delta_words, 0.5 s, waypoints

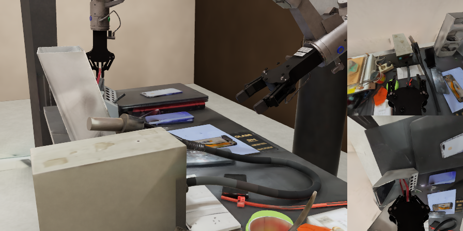R -232 221 1135, -6 100 0, 98 5 18, 7. L 139 170 627, -80 57 -18, -21 2 98, 70. Camera 384, 0 30 95, 100 0 0

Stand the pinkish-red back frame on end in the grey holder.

R right 6 down 17 near 5 tipnear 1 tipright 1 close 7
